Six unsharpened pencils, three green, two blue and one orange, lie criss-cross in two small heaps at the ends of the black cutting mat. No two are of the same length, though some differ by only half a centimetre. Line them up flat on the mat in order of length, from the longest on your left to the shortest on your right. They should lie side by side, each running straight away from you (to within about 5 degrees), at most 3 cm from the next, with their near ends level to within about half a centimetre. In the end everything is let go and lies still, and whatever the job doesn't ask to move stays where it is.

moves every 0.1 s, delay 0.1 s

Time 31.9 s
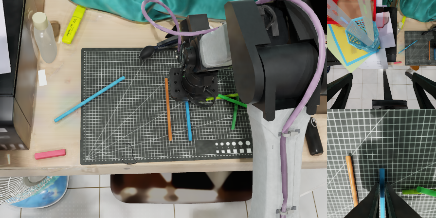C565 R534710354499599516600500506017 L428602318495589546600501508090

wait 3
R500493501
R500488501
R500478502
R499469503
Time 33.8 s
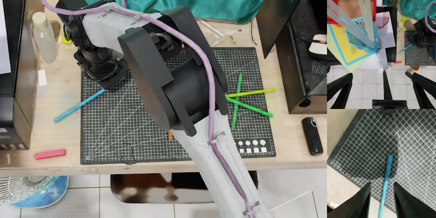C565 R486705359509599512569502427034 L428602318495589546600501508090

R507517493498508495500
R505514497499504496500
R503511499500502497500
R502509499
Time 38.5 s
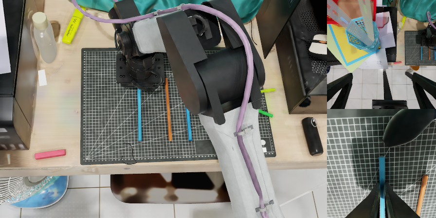C565 R506710361502599515600497504006 L428602318495589546600501508090

R498500500
hold
hold
hold
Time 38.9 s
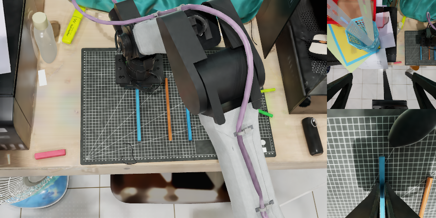C565 R505710361500599515600499506006 L428602318495589546600501508090

R501498501
R501498501
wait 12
R500499501501500500514
R500499501501500500510
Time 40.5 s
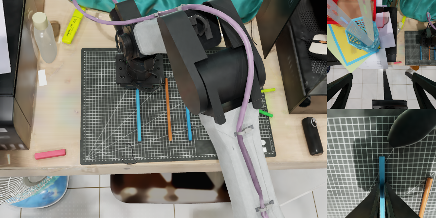C565 R505710361500599515600499506008 L428602318495589546600501508090

R500499501501500500508
hold
R500498501
R500498502
R499492502
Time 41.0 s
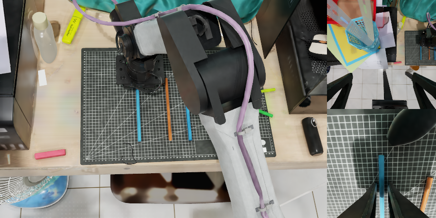C565 R505711360500599515600499506016 L428602318495589546600501508090

R499486502
R500478502
R500472501
R514472496500510498500
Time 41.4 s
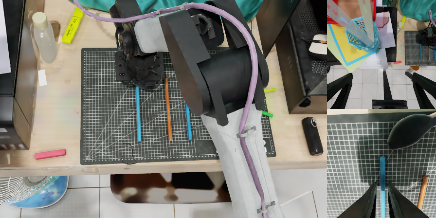C565 R505705362499598518600500506016 L428602318495589546600501508090

R528476491499520498500
R543484487499532497500
R551491487499541496500
R552495487500546496500
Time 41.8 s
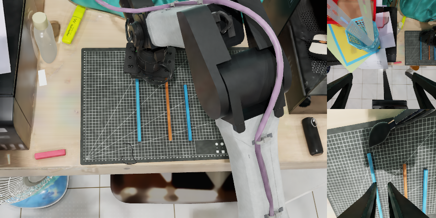C565 R515698360504598518598499483016 L428602318495589546600501508090

R551497487501548496500
R550497487502549496500
R551497488502550496500
R551498488502550496500
